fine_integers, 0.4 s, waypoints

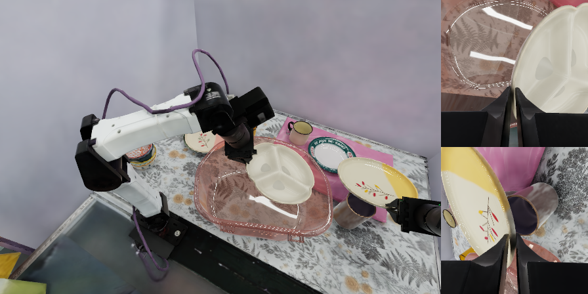R 290 -308 204, 61 -14 -78, -79 -26 -56, 7. L 222 98 255, 51 -11 -85, 31 -90 30, 3. Camera -123 4 726, 57 29 -77, 46 -89 1
29023,-30816,20394,-21289,17033,-8586,669,22212,9796,25510,27761,5625,7289,345

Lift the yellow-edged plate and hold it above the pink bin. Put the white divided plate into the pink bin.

30569,-30996,22963,-20433,16804,-9509,0,23273,7320,27950,26332,6455,8339,0
